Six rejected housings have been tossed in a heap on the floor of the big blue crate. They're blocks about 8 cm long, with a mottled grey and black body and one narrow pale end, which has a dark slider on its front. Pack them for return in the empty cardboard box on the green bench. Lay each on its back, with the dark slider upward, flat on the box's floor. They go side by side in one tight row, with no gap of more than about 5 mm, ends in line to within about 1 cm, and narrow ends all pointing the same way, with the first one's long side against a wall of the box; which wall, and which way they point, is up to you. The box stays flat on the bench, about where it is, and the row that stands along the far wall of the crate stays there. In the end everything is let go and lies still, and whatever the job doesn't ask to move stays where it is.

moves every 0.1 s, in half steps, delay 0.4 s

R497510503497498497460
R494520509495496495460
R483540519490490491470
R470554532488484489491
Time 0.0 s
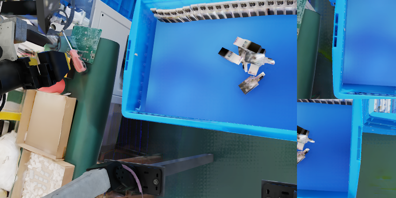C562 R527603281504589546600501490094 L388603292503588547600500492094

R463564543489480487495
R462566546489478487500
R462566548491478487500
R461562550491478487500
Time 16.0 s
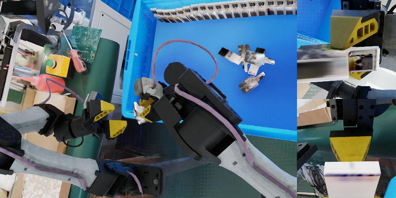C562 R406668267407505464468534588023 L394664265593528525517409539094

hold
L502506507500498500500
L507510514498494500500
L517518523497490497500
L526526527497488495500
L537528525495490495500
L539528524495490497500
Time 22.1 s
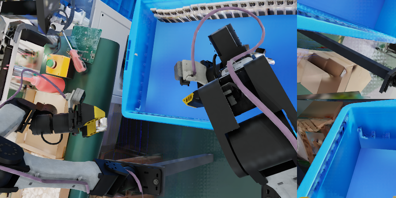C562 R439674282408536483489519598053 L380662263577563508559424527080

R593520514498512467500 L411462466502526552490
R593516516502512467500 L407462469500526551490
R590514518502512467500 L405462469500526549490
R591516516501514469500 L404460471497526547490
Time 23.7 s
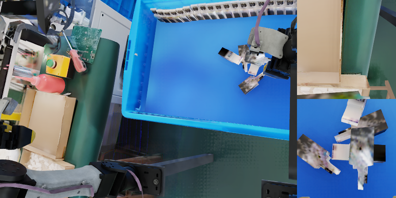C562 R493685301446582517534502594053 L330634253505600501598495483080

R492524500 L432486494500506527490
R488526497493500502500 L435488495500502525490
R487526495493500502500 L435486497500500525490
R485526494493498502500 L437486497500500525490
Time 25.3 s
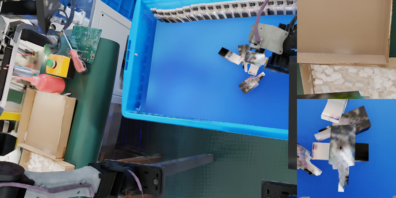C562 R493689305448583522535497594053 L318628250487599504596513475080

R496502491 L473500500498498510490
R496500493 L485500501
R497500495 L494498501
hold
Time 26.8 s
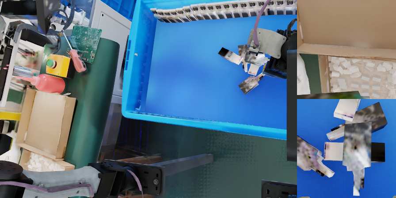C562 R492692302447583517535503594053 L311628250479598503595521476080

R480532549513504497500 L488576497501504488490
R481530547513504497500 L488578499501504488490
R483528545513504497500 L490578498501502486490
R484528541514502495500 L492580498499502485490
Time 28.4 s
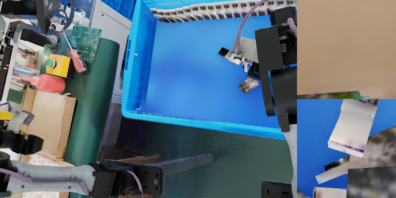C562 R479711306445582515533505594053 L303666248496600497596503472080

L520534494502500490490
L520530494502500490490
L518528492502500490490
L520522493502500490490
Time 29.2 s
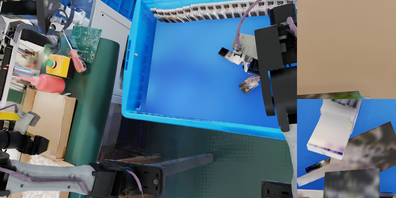C562 R480711309447583519534501594053 L303672247496600497596503473080

L521516497500500490490
L519514498500500492490
L513508499
L509502498
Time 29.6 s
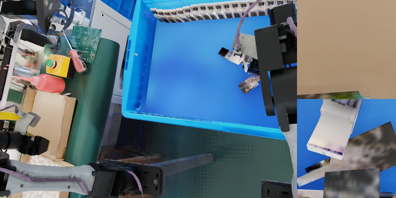C562 R480711309447583519534501594053 L303672247497600498596503472080

L504500499
L504498499
hold
R500500498500498500460 L501500494
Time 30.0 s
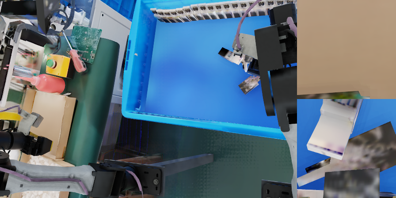C562 R480711309447583519534501594053 L305674247499600498596500472080

R500500498500500500460 L498500491
R500500498500498500476 L495502486
R500500498500498500486 L496506485
R500500498500500500487 L497506489
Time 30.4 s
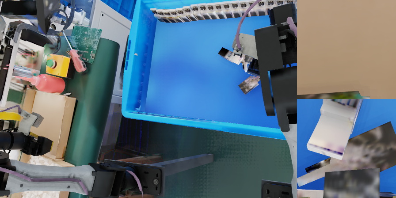C562 R480711309447583519534501594044 L305674247500600498596499472080

R500500498500500500487 L498510493
L496510499
L496508501
L494506501
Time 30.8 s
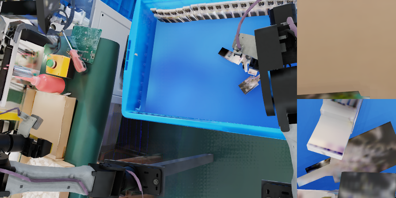C562 R480711309447583519534501594024 L305674245501600498596499473080

L491504502
L491502502
L491502502
L494502501
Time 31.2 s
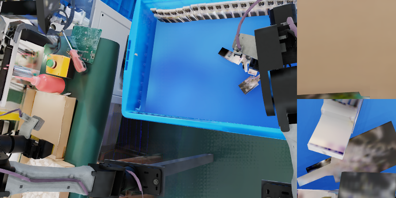C562 R480711309447583519534501594024 L306675244502600498596497472080

L496502501
hold
hold
hold
hold
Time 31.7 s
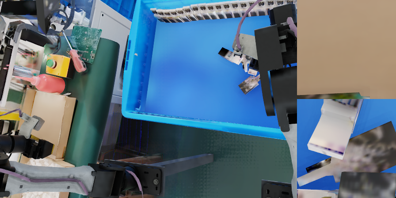C562 R480711309447583519534501594024 L305675244501600498596498472080

hold
R502492500 L500502498500500500515
R502482499500498500490 L500502498500500500515
R507460498 L502500499500500500512
R511436497 L502496499
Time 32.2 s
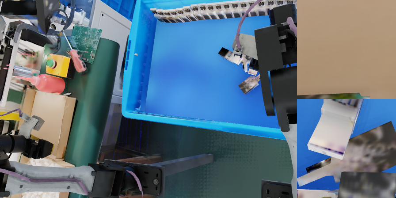C562 R480711309447583519534501594024 L305675244501600498596499472080

R512414501502502499490 L502480500
R514404510505506497490 L502464500
R499418506514506493490 L502436500
R482438500519506488490 L501410502
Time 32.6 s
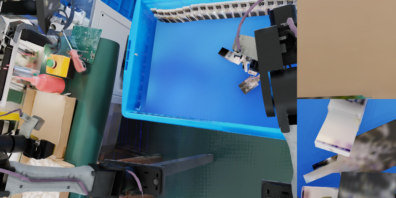C562 R480710307447583517534503594024 L304676244500600498596500472094

R458456496530502487490 L501394506501494502500
R435458507543498486490 L508388508501490502500
R423452522555496486490 L533402518500486502500
R423444537561498488490 L555420528500484500500
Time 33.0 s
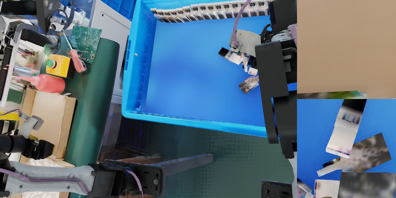C562 R481698306448583520534498594024 L305674244502600498596498472094

R423438547566500491490 L577438537500484500500
R422432549568500492490 L589454542500484500500
R421430545567500494490 L593462543499484498500
R417424544567500496490 L586466543500482500500
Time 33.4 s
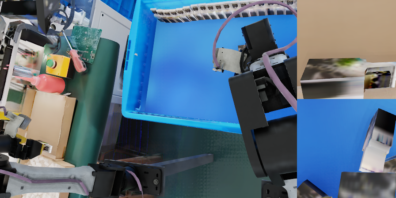C562 R471696299453584527528485595024 L304662245501600498597499475094

R416420541568500498490 L582466544500482502500
R414418541568500498490 L584466543500480502500
R413418537568498500490 L582466542501480502500
R412420532566498499490 L583466541501480502500
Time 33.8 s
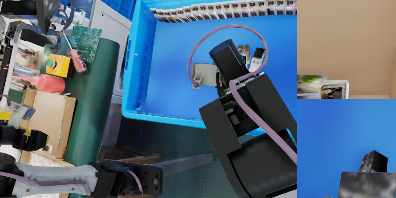C562 R458693298456579543518461590024 L317658252502600497598497479094

R413428526563496497490 L585468539502480500500
R415436521561496496490 L585468541502480500500
R413436520561496496490 L587470541502478500500
R408428523562496498490 L587472541502478500500
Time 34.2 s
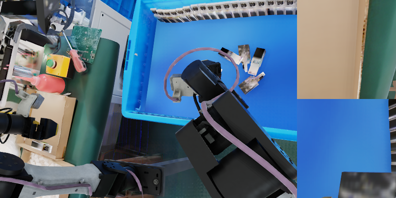C562 R444686298455567559510438578024 L330656259503600496599496484094

R404422524564496501490 L587472540500478500500
R405420520561496502490 L587472540500478498500
R404420516561496502490 L586472537500478498500
R405422512559496504490 L586472535502478499500
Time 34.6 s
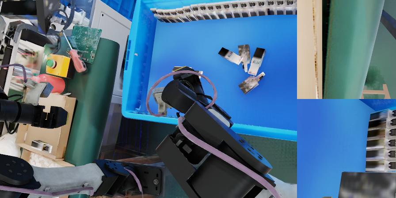C562 R431683295453556568498422563024 L342654266503600495599496488094

R405422510559496504490 L587472533502478499500
R408424507559494504490 L587470533502478500500
R408424505556496507490 L586472535500478500500
R407424500551496512490 L584470537502480500500
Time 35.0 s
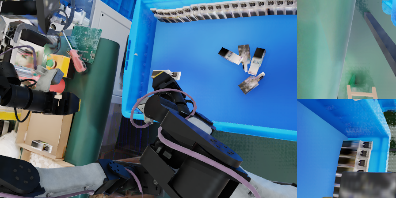C562 R417679293449542575489410543024 L355652274504600495600496493094

R435432505537500515490 L556470526504482501500
R448434504530500520490 L553470529504482501500
R455438506526502521490 L558470532504482501500
R463446508520504521490 L572470542502484500500
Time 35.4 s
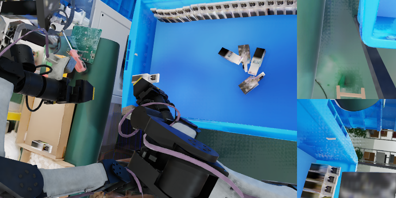C562 R402674292444527578483404521024 L369651280505600493600495497094

R474454504516504518490 L580472544502486499500
R486458505512506517490 L555478530500484498500
R492462508510506517490 L548482524502488499500
R492464508508506516490 L544482523502492500500
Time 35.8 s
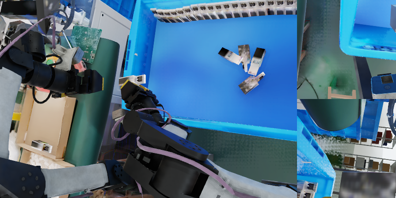C562 R394671291440517578484402509024 L378648285505600494600495501094

R492464508508506516490 L541482524502496500500
R492468506507506514490 L536492521502500500500
R495476505505504512490 L525500514
R498486501502502507490 L516504510504500501500
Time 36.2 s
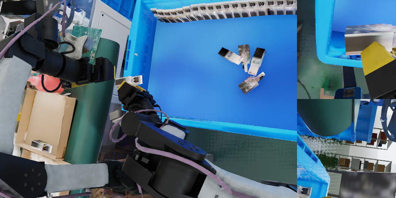C562 R393670291439514578485401507024 L387647290506600494600494504094

R500496502 L512506509
L509510506
L507512504
L507512506
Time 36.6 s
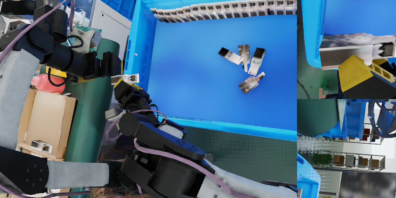C562 R392666291441508580491400504024 L392648292506600493600494503094

L507508506
L507506506
L507504506
L507502506
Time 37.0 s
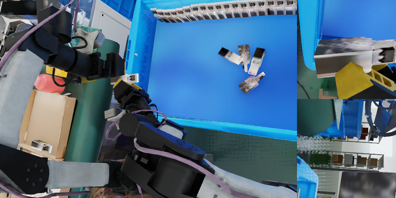C562 R392665292441507580492400503024 L393650292506600493600494502094

L507498506
L505496505
L505496503
L506496501
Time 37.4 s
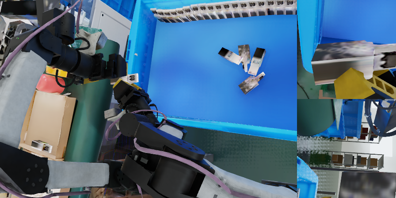C562 R392665292441507580492400503024 L393652292506600493600494502094

L506496501
L502496500
L500496500
L500496500
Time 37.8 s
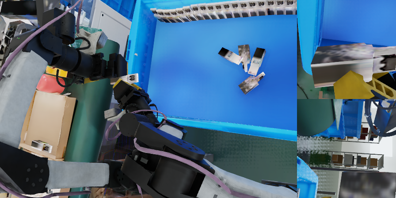C562 R392665292441507580492400503024 L393653293506600494600494502094

L500496500
L500496500
L498496500
L498496500
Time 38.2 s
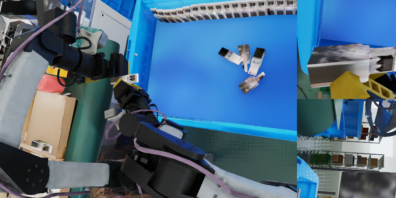C562 R392665292441507580492400503024 L394653293506600494600494503094

L500496500
L500496500
hold
hold
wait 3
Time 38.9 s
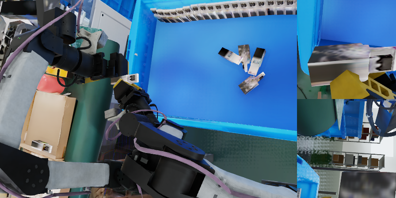C562 R392665292441508580492400504024 L394652293506600495600494503094

L501506506501498504500
L503512511502496507500
L511526515504496509500
L515540516504498509500
L511548513502498507500
L503552511
L497540512
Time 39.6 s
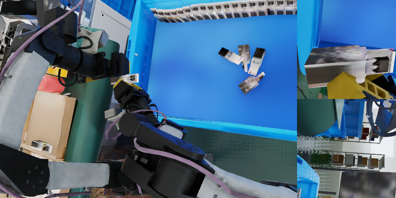C562 R392665292441508580492400504024 L395653294505600496600495503094

L495540511
L497538512
L498540508
L497534505
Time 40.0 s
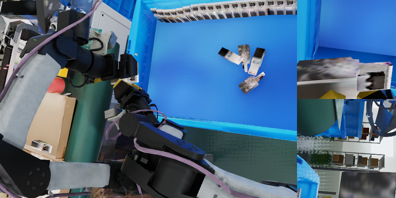C562 R392665292441508580492400504024 L397658294502600497600498502094

L497532503
L498530501
L498532500496500501500
L498532500493500502500
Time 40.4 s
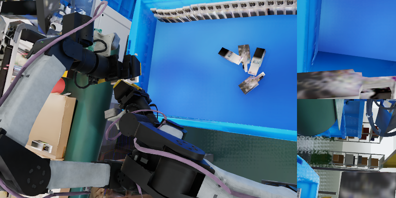C562 R392665292441508580492400504024 L397662294502600498600498503094

L498530500493500502500
L498526500494500501500
L496520499
L496516499
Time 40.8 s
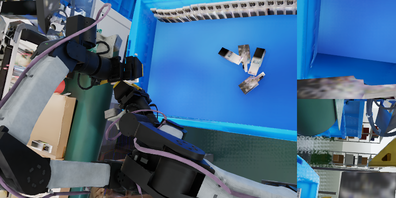C562 R392665292441508580492400504024 L397664294502600498600498503094

L496516499
L496516499
L498514500
L498508500
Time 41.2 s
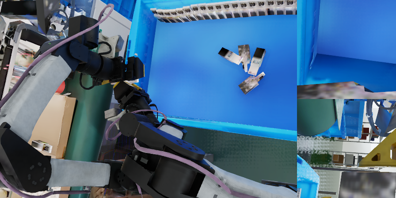C562 R392665292441508580492400504024 L397666294502600498600498502094

hold
hold
L500500500500500500472
L500500500500500500472
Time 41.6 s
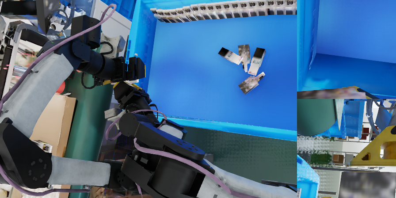C562 R392665292441508580492400504024 L397667294502600496600498503094

L500500500500500500484
L502500499500500500485
L502500499500500500486
L502500499500500500486
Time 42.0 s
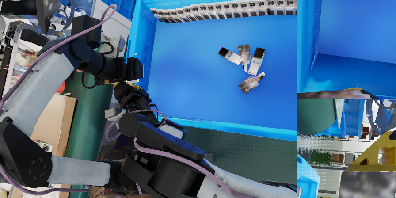C562 R392665292441508581492400504024 L397668294501600496600499502082

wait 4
R500500498502500500527
R500500498502500500527
R500498500502500500519
hold
L500496502
L500496502
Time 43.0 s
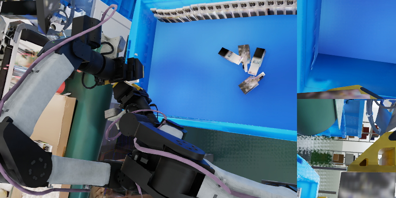C562 R392665292441508580492400504040 L397668294501600496600499502081

R502498500 L500496502
R506500501500502500500 L500496502
R515500489500504500500 L496498507502502500490
R526500477 L493498511
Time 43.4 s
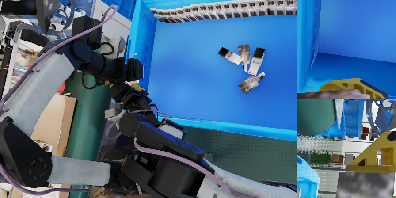C562 R392665292441507580492400503049 L397668294501600495600499502081

R540500460492504506500 L486498523
R548496448487504513500 L479500534
R553484461475508525500 L477500536500500500490
R559486479464510530500 L477498534
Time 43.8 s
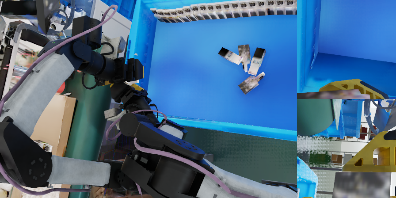C562 R392665291441507580493400503049 L397668294501600495600499502081

R565486505457516533500 L485498519502504500490
R571494519451520531500 L491500510500508502490
R576508527446522526500 L482500500500514502490
R581522530443520521500 L471496493499518504490
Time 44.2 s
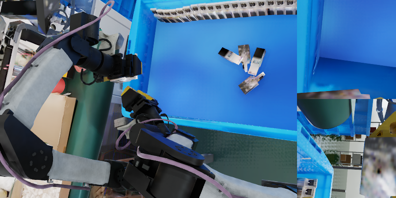C562 R399670284441512580494401511050 L395668297502600496600498504081

R581530524442518519500 L449492480497520503490
R578534519442516519500 L432486465495518503490
R579536515440516517500 L421480452493518504490
R577538512440514517500 L419474445493518504490
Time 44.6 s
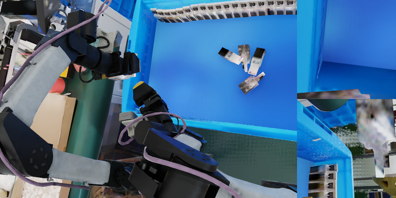C562 R409669287446521582510405530050 L394668299502600496600498501081

R580538511440514517500 L421474444493520504490
R578538509440514517500 L423476442491522504490
R579538505439514516500 L424478441491522504490
R578536502439514516500 L426478441491522504490
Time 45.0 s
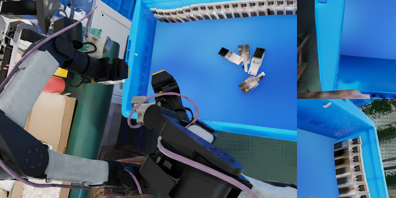C562 R421673292451536579522417551050 L384667295502600495600498497081

R578536500439514516500 L426476441491522502490
R579538498439514516500 L426476441489520502490
R579538498439514516500 L426474441489520502490
R574532499440514518500 L424472447491520502490
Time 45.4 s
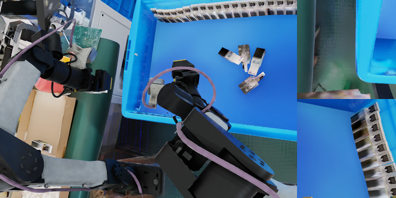C562 R433677298454551573534435568050 L371664288500600492600499493081

R571522505442514519500 L423468451493520502490
R567516506444514519500 L423468453493522502490
R568516506446516518500 L423470451491520502490
R572522501447516516500 L423472451491520502490
